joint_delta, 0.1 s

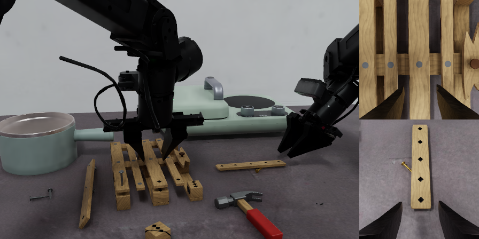R joints -10 138 110 -80 -43 -106, 414 -258 31, -11 71 -69, 99 3 -12, 40. L joints -44 119 94 -51 -15 -46, 361 27 59, 34 3 -94, 9 -100 0, 35. Camera -227 59 315, 94 -13 -30, -13 -99 0

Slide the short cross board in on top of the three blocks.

R500500500500500500501 L502506486522501502501
